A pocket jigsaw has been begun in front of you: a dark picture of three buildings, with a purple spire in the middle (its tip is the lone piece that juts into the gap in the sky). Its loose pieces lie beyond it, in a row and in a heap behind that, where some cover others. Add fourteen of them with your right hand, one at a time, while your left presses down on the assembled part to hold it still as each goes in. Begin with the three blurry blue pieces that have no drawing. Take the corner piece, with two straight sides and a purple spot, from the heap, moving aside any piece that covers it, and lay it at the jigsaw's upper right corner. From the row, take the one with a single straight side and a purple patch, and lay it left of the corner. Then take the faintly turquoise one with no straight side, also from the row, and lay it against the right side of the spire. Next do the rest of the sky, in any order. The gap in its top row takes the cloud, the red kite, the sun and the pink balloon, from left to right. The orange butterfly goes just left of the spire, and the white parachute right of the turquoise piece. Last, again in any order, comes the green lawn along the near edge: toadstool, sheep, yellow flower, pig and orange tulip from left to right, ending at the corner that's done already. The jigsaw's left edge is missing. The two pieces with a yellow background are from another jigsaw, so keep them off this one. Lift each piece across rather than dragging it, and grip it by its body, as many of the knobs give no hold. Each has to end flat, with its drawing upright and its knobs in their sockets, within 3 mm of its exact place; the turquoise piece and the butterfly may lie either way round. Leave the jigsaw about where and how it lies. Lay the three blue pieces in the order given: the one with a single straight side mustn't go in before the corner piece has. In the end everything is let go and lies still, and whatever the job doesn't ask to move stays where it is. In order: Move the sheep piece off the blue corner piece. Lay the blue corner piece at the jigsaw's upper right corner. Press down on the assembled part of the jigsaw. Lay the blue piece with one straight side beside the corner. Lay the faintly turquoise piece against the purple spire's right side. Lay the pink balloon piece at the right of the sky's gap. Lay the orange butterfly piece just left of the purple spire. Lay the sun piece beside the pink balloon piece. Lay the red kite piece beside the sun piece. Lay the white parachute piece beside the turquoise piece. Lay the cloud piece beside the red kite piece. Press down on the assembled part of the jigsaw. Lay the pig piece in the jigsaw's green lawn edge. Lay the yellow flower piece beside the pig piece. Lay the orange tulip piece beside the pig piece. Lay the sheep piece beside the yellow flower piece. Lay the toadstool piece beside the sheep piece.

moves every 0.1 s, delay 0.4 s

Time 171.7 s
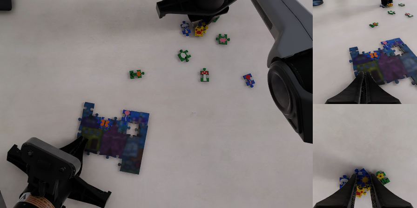C571 R529709357500600499595501530017 L481707301537550578590501456002

R500496500
R500490501502500501500
R500484501
R500485501
R499486501
R498487501
R498489501
R498489501
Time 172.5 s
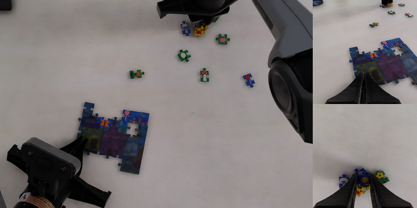C571 R529708357500600499595501530017 L481707301537550578590501456002

R498489501
R498491501
R499494501
R499497500
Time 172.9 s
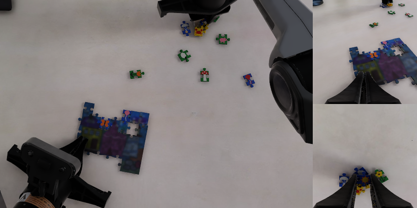C571 R529708357500600499595501530017 L481707301537550578590501456002

hold
hold
hold
hold
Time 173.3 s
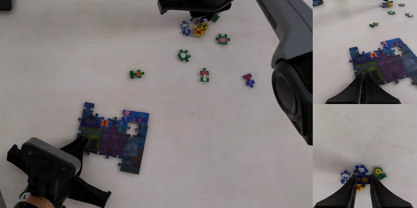C571 R529705357499600501595501530017 L481707301537550578590501456002

R495494495501492500500
R490488490502484500500
R481488480501480500500
R473491472501479499500
R473496472500482499500
R472500473501483500500
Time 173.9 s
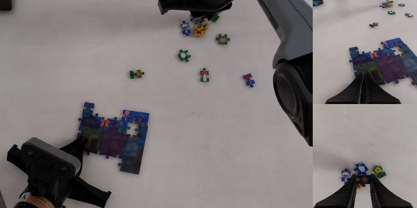C571 R529704356499600501594501533017 L481707301537550578590501456002

R471502472501483500500
R474502475501484500500
R473502474502483500500
R472502472502482500500
